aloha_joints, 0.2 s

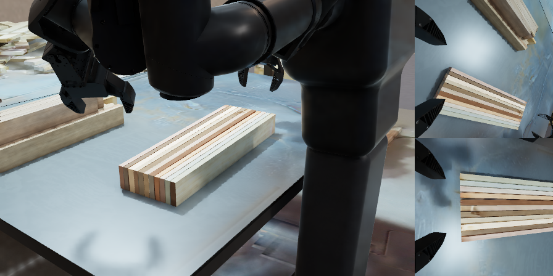R joints -9 -65 15 -122 4 31 83, 362 -277 109, -2 37 -93, 100 6 0, 94. L joints 52 83 56 -124 50 45 -50, 390 315 209, 25 -55 -79, -88 -48 5, 94. Camera -306 910 533, 54 -74 -39, -81 -59 0
[0.905, 1.450, 0.986, -2.162, 0.879, 0.781, -0.878, 1.00, -0.149, -1.130, 0.259, -2.130, 0.076, 0.533, 1.456, 1.00]

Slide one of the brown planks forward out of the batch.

[0.984, 1.674, 0.925, -2.052, 0.883, 0.714, -0.876, 1.00, -0.149, -1.130, 0.259, -2.130, 0.076, 0.533, 1.456, 1.00]
